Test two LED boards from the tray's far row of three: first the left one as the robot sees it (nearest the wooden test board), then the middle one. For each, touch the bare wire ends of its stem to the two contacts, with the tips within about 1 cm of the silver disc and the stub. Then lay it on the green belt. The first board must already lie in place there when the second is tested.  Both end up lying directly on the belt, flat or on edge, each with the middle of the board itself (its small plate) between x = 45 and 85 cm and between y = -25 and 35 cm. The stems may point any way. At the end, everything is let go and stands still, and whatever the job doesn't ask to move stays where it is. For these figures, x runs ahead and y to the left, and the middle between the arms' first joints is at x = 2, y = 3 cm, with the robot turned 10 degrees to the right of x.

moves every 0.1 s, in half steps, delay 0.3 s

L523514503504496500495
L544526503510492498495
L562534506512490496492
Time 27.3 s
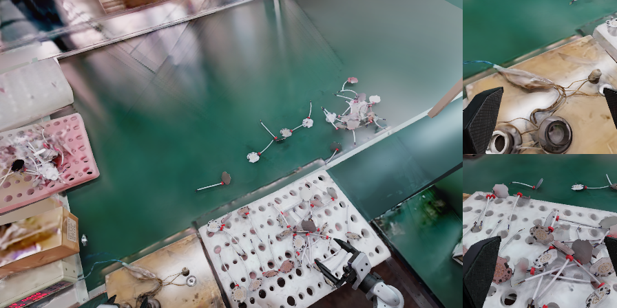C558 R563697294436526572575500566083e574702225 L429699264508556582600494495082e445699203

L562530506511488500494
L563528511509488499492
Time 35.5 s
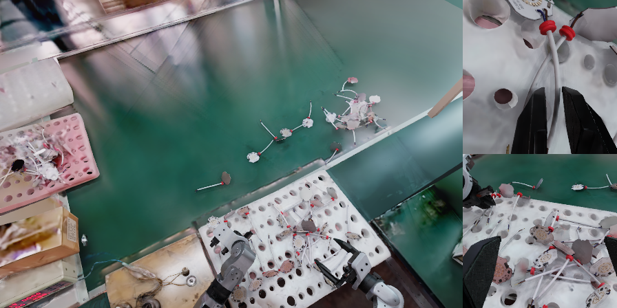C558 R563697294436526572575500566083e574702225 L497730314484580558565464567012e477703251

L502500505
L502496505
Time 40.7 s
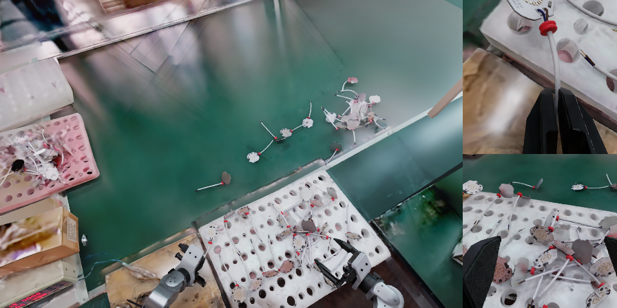C558 R563697294436526572575500566083e574702224 L474727294541572556585494447002e438689229

L488516504
L490514502
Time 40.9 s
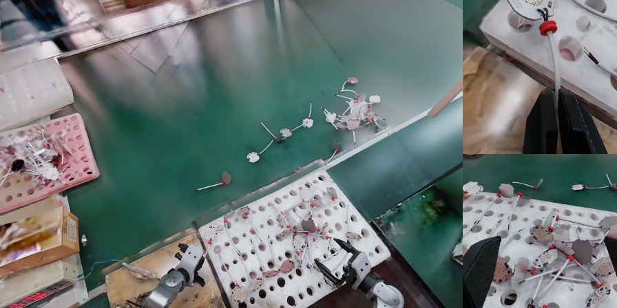C558 R563697294436526572575500566083e574702224 L473729294541572556584494446002e438689229

L488510502
L489508500
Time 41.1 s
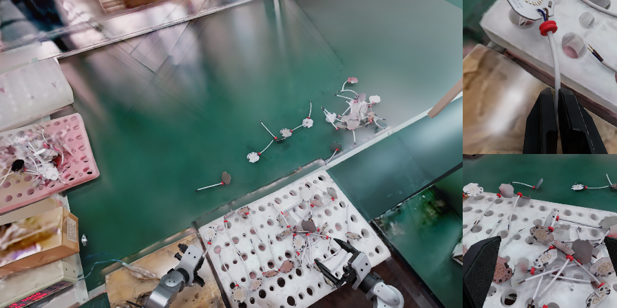C558 R563697294436526572575500566083e574702224 L473730294541572556584494446002e438690228

L490506498
L490506498
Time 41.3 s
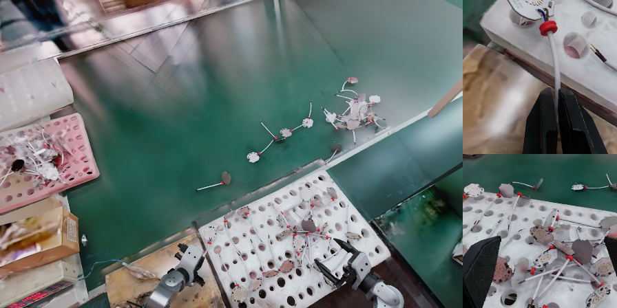C558 R563697294436526572575500566083e574702224 L473730295541571557584494446002e438690228

L490506498
L490506498
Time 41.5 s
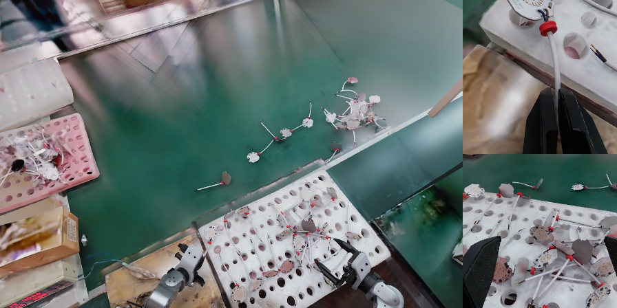C558 R563697294436526572575500566083e574702224 L473730295542571557584494446002e438690228

L490506498
L493504497
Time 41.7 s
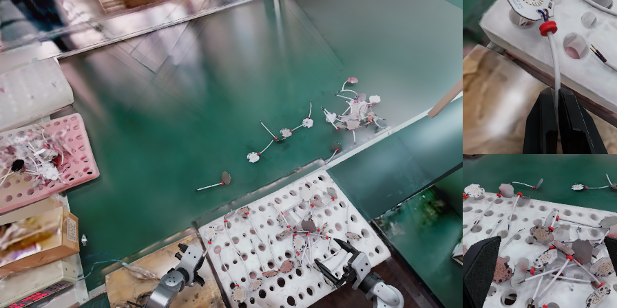C558 R563697294436526572575500566083e574702224 L473730295542571557584494446002e438690228

L494502498
L496502498
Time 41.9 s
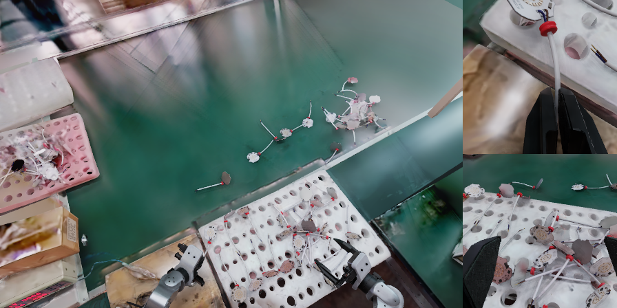C558 R563697294436526572575500566083e574702224 L473730295542571557584493447003e438690228

hold
hold
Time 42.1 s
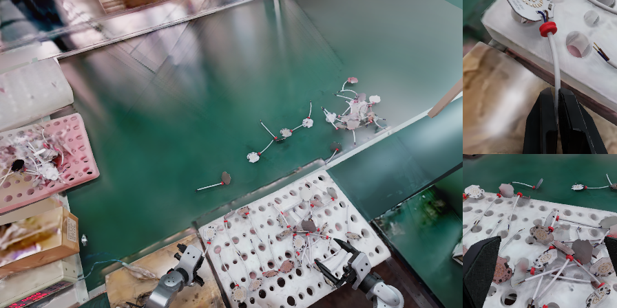C558 R563697294436526572575500566083e574702224 L472731295541571557585493447003e438690228

L500472506499500502499
L501442513498498504499
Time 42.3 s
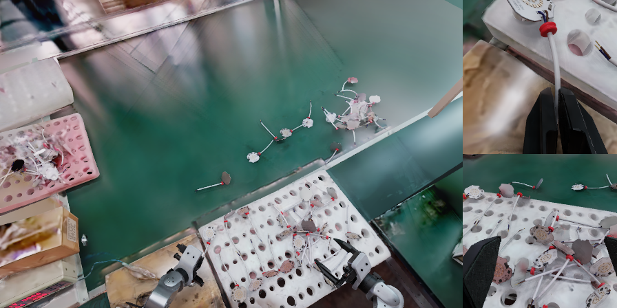C558 R563697294436526572575500566083e574702224 L472731295541571557585493447003e438690228

L483438532494496508499
L466452546494496510499
L448476548490494513499
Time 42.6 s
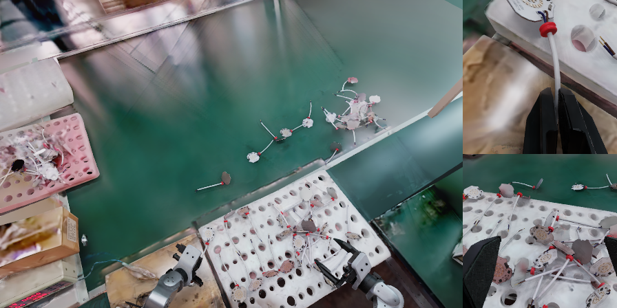C558 R563697294436526572575500566083e574702224 L471730294539574556586494449003e438689229

L445496549496494516499
L441504554501494518499
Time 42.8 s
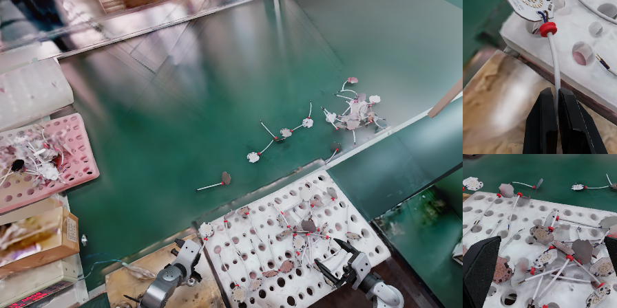C558 R563697294436526572575500566083e574702224 L469724298536575555586496450003e437686233

L444506557506496518499
L441506558509496519499
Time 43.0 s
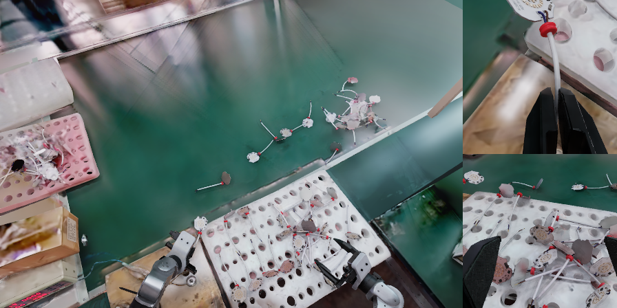C558 R563697294436526572575500566083e574702224 L464723301531579553588498452003e438683237

L438508556511496520499
L438508555514496519499
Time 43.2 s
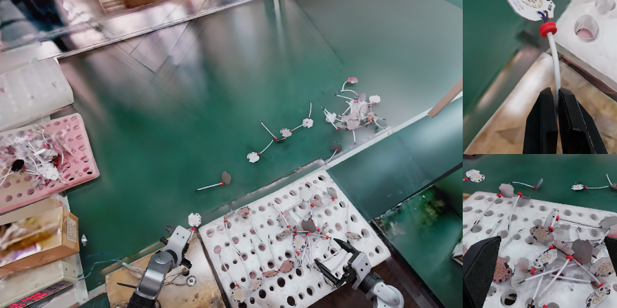C558 R563697294436526572575500566083e574702224 L459724305525581553589503454003e438682239

L435508547513496521499
L429508540513494521498
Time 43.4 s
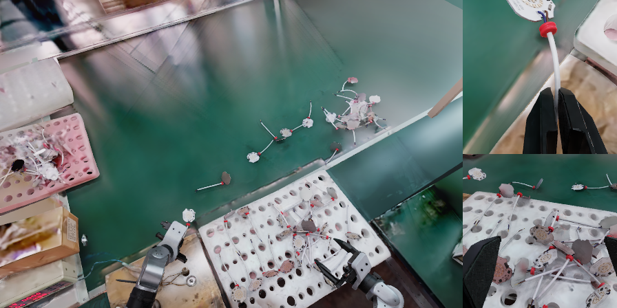C558 R563697294436526572575500566083e574702224 L453726309520581555589508456003e439682242

L432506534511496520499
L435510527509496519499
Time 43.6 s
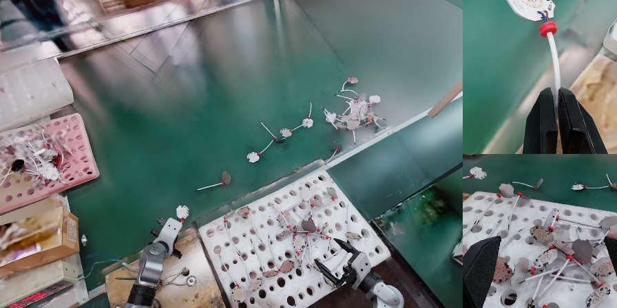C558 R563697294436526572575500566083e574702224 L447728313514581557590514458003e441682244

L442512519508496516499
L451512514507498514499
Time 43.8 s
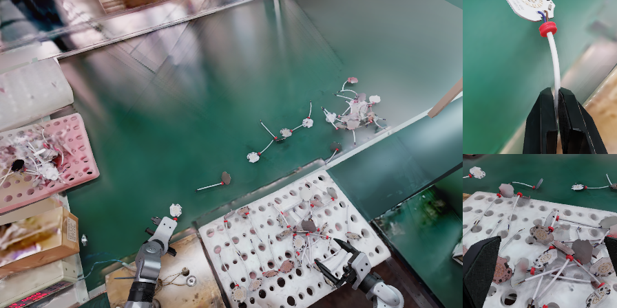C558 R563697294436526572575500566083e574702224 L441730315508581559590519461003e442682245

L467506512506500511499
L485512511503502508499
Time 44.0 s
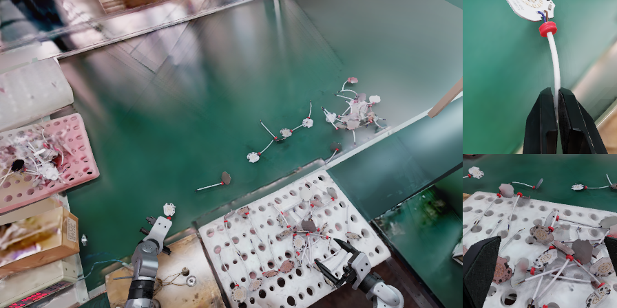C558 R563697294436526572575500566083e574702224 L435732316502580560590524464003e443683246

L497514512503504503498
L504516512
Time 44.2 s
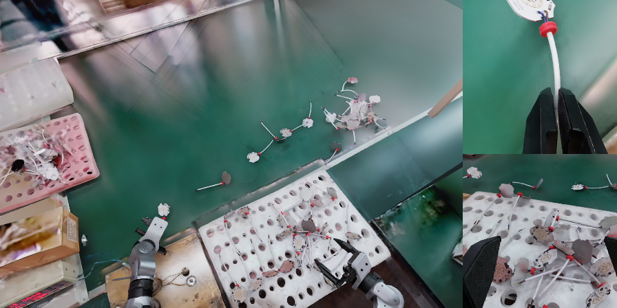C558 R563697294436526572575500566083e574702224 L430734316498580561590528466003e444684247

L502510510504504502499
L502506510504504502499
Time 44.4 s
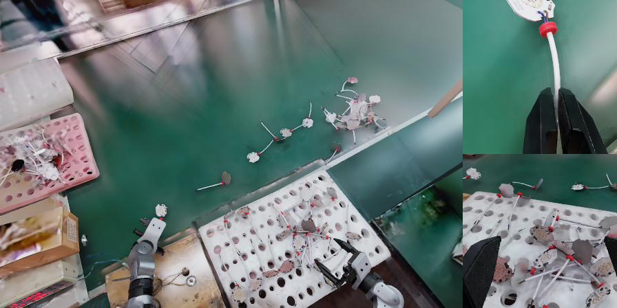C558 R563697294436526572575500566083e574702224 L429736316497580561590529467003e444684248

L504504510504506502499
L506504511504506502499
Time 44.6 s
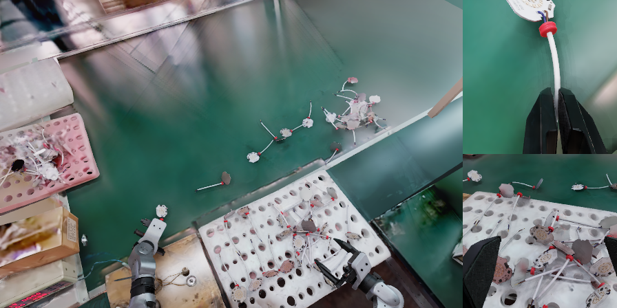C558 R563697294436526572575500566083e574702224 L428738316497580561590529467003e446685249

L506502511504506502499
L508502512504506502499
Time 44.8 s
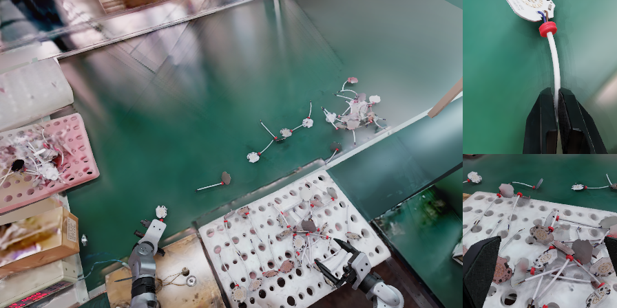C558 R563697294436526572575500566083e574702224 L428740316496580561590529467003e446686249

L508500512503506503499
L509496510
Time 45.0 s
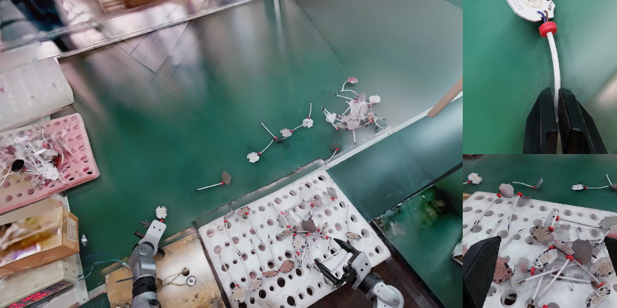C558 R563697294436526572575500566083e574702224 L428741316497579561590529467003e447686250

L510494508
L510494508500504500521
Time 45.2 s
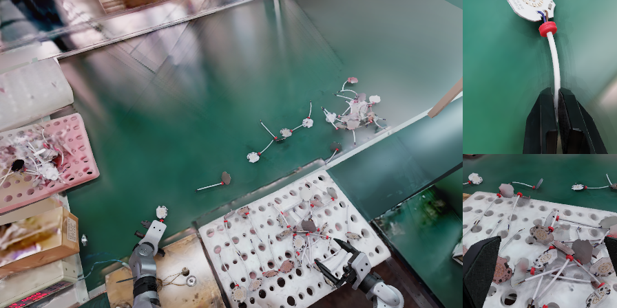C558 R563697294436526572575500566083e574702224 L428742317497579562590530467002e448687250

L510494508502504501521
L507494509502504501515
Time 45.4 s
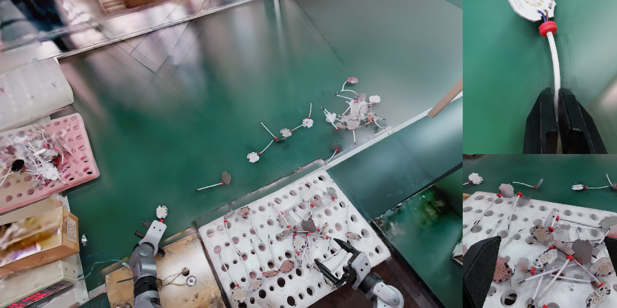C558 R563697294436526572575500566083e574702224 L428742317496579562590530467002e448687250

L510494508
L505496504
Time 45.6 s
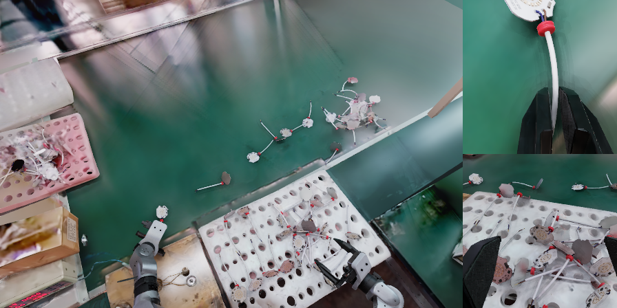C558 R563697294436526572575500566083e574702224 L428742317496579561590530467013e448687250

L503496503
L503496503
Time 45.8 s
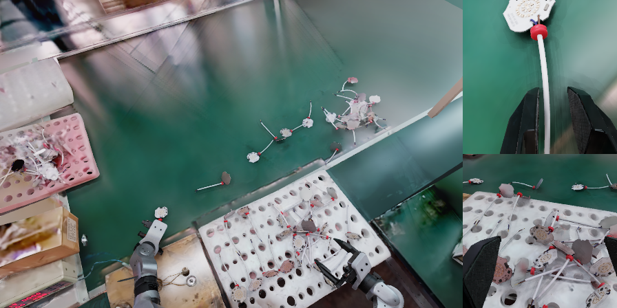C558 R563697294436526572575500566083e574702224 L428742317496579562589531466022e449687251

hold
L497496501
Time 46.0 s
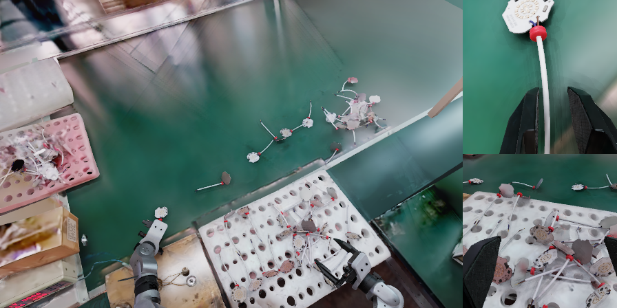C558 R563697294436526572575500566083e574702224 L429742317497579562589530466022e449687251

L497496501
hold
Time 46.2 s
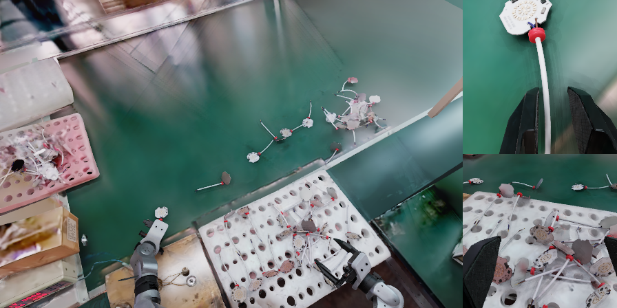C558 R563697294436526572575500566083e574702225 L429742317497579562589530465022e449687251

hold
hold
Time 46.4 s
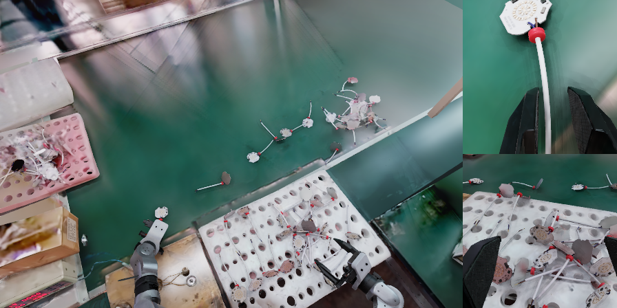C558 R563697294436526572575500566083e574702225 L429741317497579562589530465022e449687251

hold
hold
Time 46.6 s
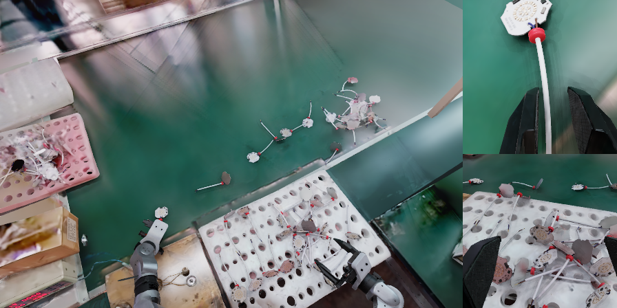C558 R563697294436526572575500566083e574702225 L429741317497579562589530465022e449687251

hold
hold
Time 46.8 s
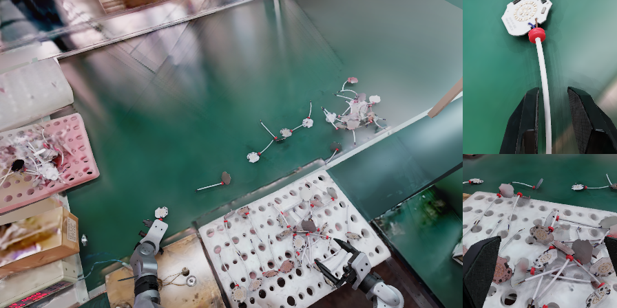C558 R563697294436526572575500566083e574702225 L429741317497579562589530465022e448687250

L505468489
L510436476
L527432466507492488500
L559450468515486474500
L571458469522480468500
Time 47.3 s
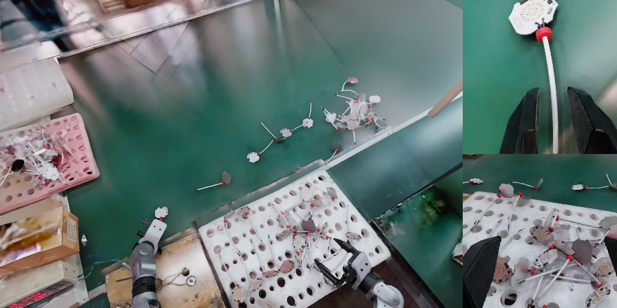C558 R563697294436526572575500566083e574702225 L427738316495578562589532467022e445685248

L574450472525478467500
L556458486519486475500
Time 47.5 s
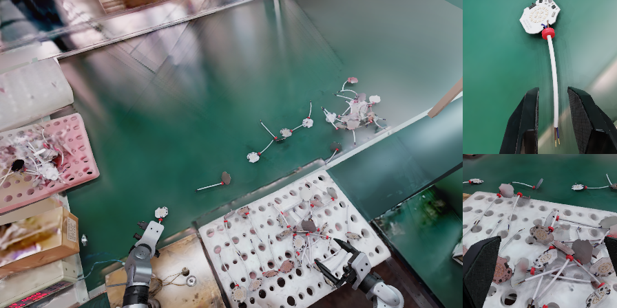C558 R563697294436526572575500566083e574702225 L429733312496578563591530469022e440684241

L556458491514488478500
L558462490510486476500
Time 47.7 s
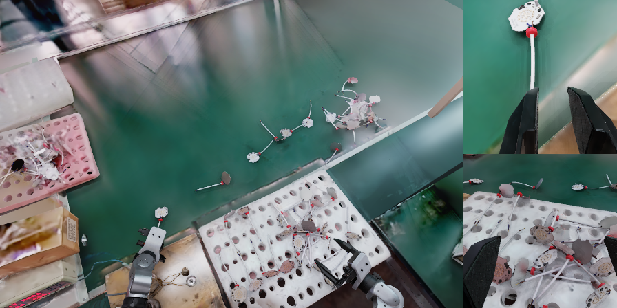C558 R563697294436526572575500566083e574702225 L434731309498575567595523477022e438685235

L556470484507486477500
L564472492503488477500e517534501
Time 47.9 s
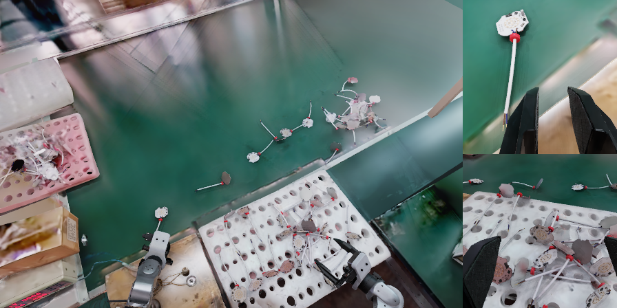C558 R563697294436526572575500566083e574702225 L440728307501571570597516482022e437686232

L572474498499488480500e527540520
L568478498496490483500
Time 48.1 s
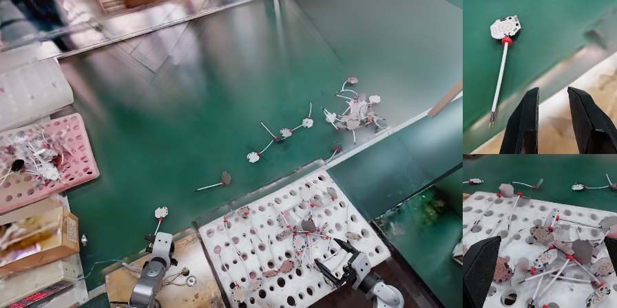C558 R563697294436526572575500566083e574702225 L445725306503570571598511486022e437687230

L561486499492488488500
L569490507489488489500
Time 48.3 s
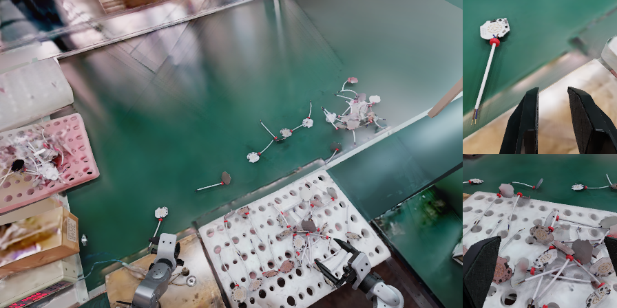C558 R563697294436526572575500566083e574702225 L451723305504569572599505490022e439690231

L568492509490490492500
L563500509487488495500
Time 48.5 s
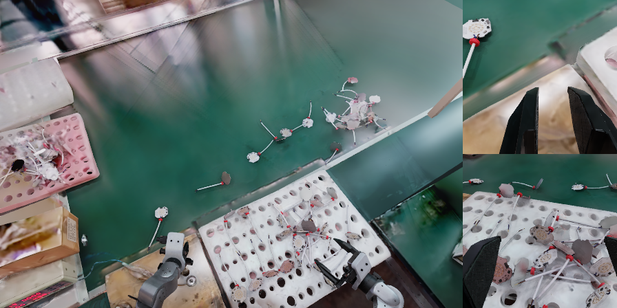C558 R563697294436526572575500566083e574702225 L457722305505570571600500493022e441693234

L566504514486484496500
L566508514489486495500
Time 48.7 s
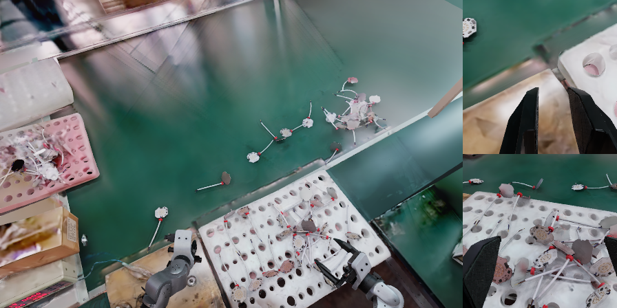C558 R563697294436526572575500566083e574702225 L464721306505572569600497495022e445695238

L563512515488482497500
L560510518491480501500
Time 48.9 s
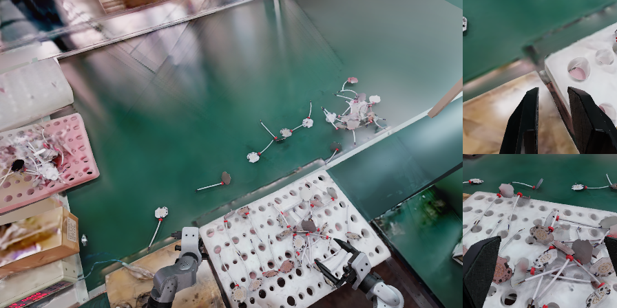C558 R563697294436526572575500566083e574702225 L469720308503574567600497499022e449697242

L563508520491482501500e573512537
L537508511493488501500e553510520
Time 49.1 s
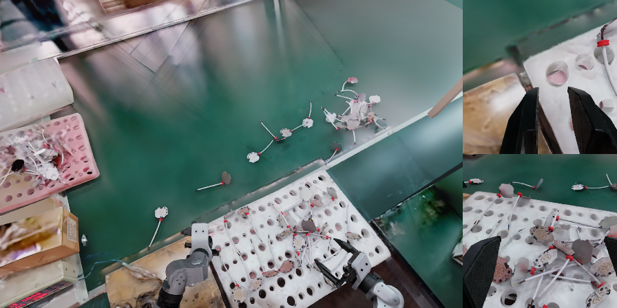C558 R563697294436526572575500566083e574702225 L475720309501576565600496504022e454698247

L526506511497488503500
L517504511498486504500
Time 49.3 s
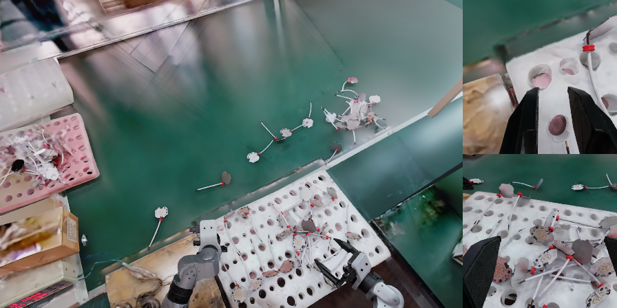C558 R563697294436526572575500566083e574702225 L481721311498578563600496509022e459699250

L531502513499488502500
L527504509499490502500
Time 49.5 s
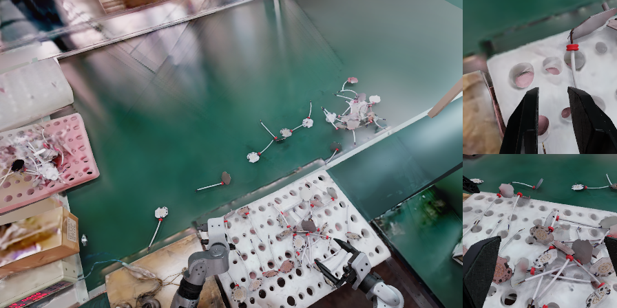C558 R563697294436526572575500566083e574702225 L485722312495579561599497512022e465699252

L523504507499492502500
L519504506
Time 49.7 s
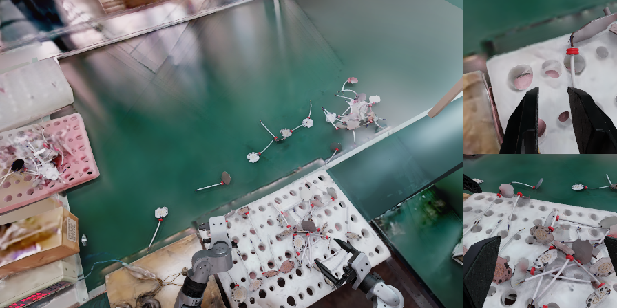C558 R563697294436526572575500566083e574702225 L487722313492579560599497516022e467699253

L519502506500496500500
L517502505500496500500
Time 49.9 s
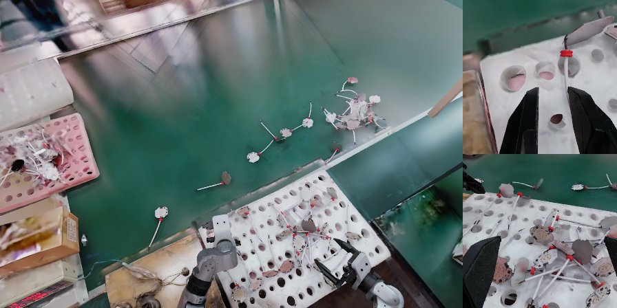C558 R563697294436526572575500566083e574702225 L488722314490579560598498519022e469699254

L520500504
L520502504499496502500
